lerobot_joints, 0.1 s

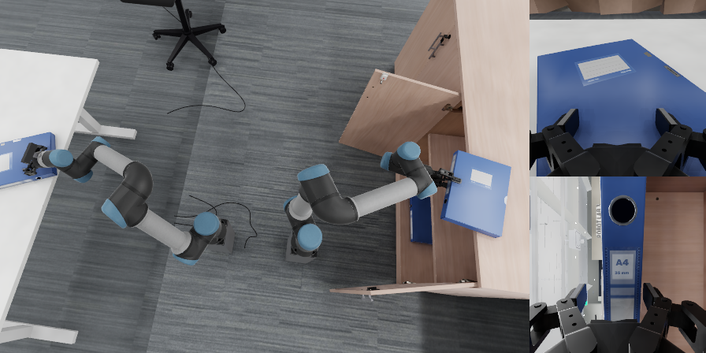R joints -242 -85 91 -5 132 -90, 261 -800 916, -24 -97 0, -1 0 -100, 65. L joints -115 -56 79 -173 -69 -12, 163 1110 801, 3 88 -47, 100 -3 1, 85. Camera -249 -66 2183, 33 4 -94, 13 -99 0
{"right_j1.pos": -241.8, "right_j2.pos": -85.4, "right_j3.pos": 90.7, "right_j4.pos": -5.2, "right_j5.pos": 132.1, "right_j6.pos": -90.2, "right_grip.pos": 76, "left_j1.pos": -115.4, "left_j2.pos": -56.2, "left_j3.pos": 79.3, "left_j4.pos": -173.0, "left_j5.pos": -69.4, "left_j6.pos": -11.9, "left_grip.pos": 100}

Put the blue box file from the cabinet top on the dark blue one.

{"right_j1.pos": -242.8, "right_j2.pos": -84.6, "right_j3.pos": 89.9, "right_j4.pos": -5.2, "right_j5.pos": 131.1, "right_j6.pos": -90.2, "right_grip.pos": 29, "left_j1.pos": -115.4, "left_j2.pos": -56.2, "left_j3.pos": 79.3, "left_j4.pos": -173.0, "left_j5.pos": -69.4, "left_j6.pos": -11.9, "left_grip.pos": 100}
